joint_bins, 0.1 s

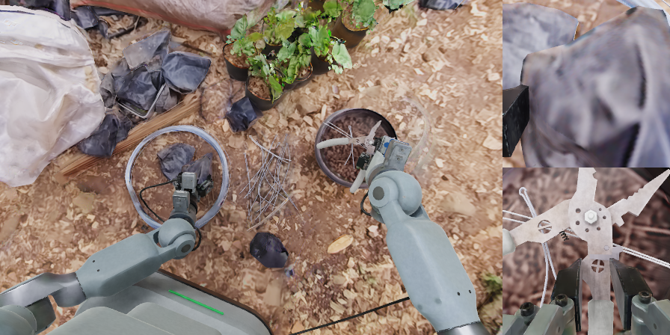R joints 2 36 -61 86 109 -33 35, 579 -294 220, 42 3 -91, 7 -100 0, 22. L joints 73 -71 10 -85 -46 4 -51, 372 169 23, 64 21 -74, 31 -95 0, 82. Camera 320 -53 1190, 11 5 -99, 37 -93 0

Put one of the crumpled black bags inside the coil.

134 128 119 128 131 132 126 100 128 128 128 128 128 128 128 254
